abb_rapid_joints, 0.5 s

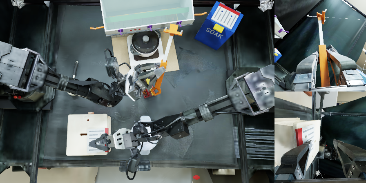R joints 22 29 3 31 -16 -118, -217 153 155, -23 92 -33, -9 31 95, 52. L joints -11 23 26 -30 -90 -28, 8 -57 305, 37 -74 56, -75 12 65, 17. Camera -177 14 870, 20 0 -98, 2 -100 0
T_ROB_R: MoveAbsJ [21.6,29.0,2.8,31.5,-16.2,-118.4], vmax, fine, tool0;
T_ROB_R: g_MoveTo 51.6;
T_ROB_L: MoveAbsJ [-10.6,23.0,25.8,-30.5,-89.6,-27.8], vmax, fine, tool0;
T_ROB_L: g_MoveTo 17.5;

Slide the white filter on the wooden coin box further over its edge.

T_ROB_R: MoveAbsJ [21.3,29.8,2.9,32.1,-16.5,-118.6], vmax, fine, tool0;
T_ROB_R: g_MoveTo 51.7;
T_ROB_L: g_MoveTo 0.0;
